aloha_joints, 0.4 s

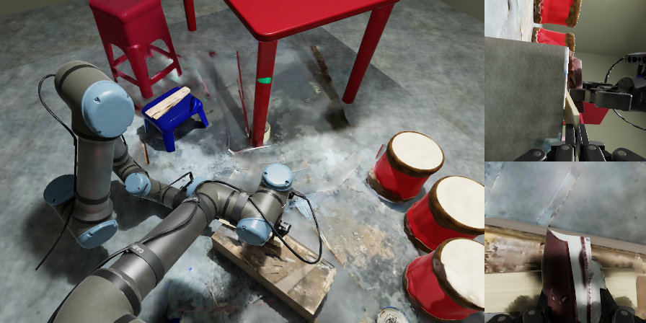R joints -55 -104 -104 -65 91 0, 513 -106 129, -2 -1 -100, 56 -83 0, 51. L joints -73 -117 -153 -64 -19 -302, 413 26 105, 57 -81 15, 2 20 98, 6. Camera 260 -400 1034, 29 51 -81, 87 -49 0
[-1.282, -2.044, -2.670, -1.118, -0.328, -5.268, 0.07, -0.963, -1.808, -1.819, -1.139, 1.588, 0.007, 0.58]

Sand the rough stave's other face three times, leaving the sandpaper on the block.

[-1.282, -2.044, -2.670, -1.118, -0.328, -5.268, 0.00, -0.972, -1.813, -1.813, -1.141, 1.586, -0.005, 0.13]
